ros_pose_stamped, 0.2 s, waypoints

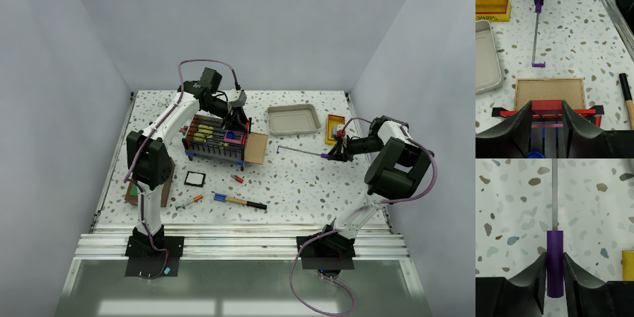R 335 -365 83, 22 73 -65, 97 -25 4, 18. L 377 -22 220, -21 -91 -35, -98 22 0, 30. Camera -113 11 860, 49 0 -87, 0 -100 0
right_pose: {position: {x: 0.3350, y: -0.3645, z: 0.0835}, orientation: {x: -0.715, y: -0.562, z: -0.340, w: 0.240}}
right_gripper: {position: 0.0181}
left_pose: {position: {x: 0.3773, y: -0.0216, z: 0.2204}, orientation: {x: 0.514, y: -0.643, z: 0.355, w: 0.444}}
left_gripper: {position: 0.0302}

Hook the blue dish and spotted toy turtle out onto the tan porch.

right_pose: {position: {x: 0.3231, y: -0.3354, z: 0.1462}, orientation: {x: -0.720, y: -0.525, z: -0.368, w: 0.266}}
right_gripper: {position: 0.0000}
left_pose: {position: {x: 0.3773, y: -0.0216, z: 0.2197}, orientation: {x: 0.514, y: -0.639, z: 0.361, w: 0.445}}
left_gripper: {position: 0.0000}
